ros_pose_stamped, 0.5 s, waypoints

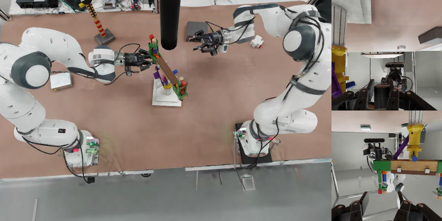R 460 -172 294, -30 94 15, -95 -30 -3, 54. L 422 45 221, 7 -97 -21, 100 7 1, 28. Camera -177 11 1164, 29 -1 -96, -6 -100 0
right_pose: {position: {x: 0.4595, y: -0.1722, z: 0.2937}, orientation: {x: -0.531, y: 0.377, z: 0.608, w: 0.455}}
right_gripper: {position: 0.0537}
left_pose: {position: {x: 0.4221, y: 0.0452, z: 0.2213}, orientation: {x: 0.533, y: 0.569, z: -0.426, w: 0.460}}
left_gripper: {position: 0.0280}

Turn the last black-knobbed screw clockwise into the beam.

right_pose: {position: {x: 0.4595, y: -0.1722, z: 0.2938}, orientation: {x: -0.531, y: 0.377, z: 0.607, w: 0.455}}
right_gripper: {position: 0.0542}
left_pose: {position: {x: 0.4101, y: 0.0604, z: 0.2207}, orientation: {x: 0.402, y: 0.683, z: -0.309, w: 0.526}}
left_gripper: {position: 0.0000}
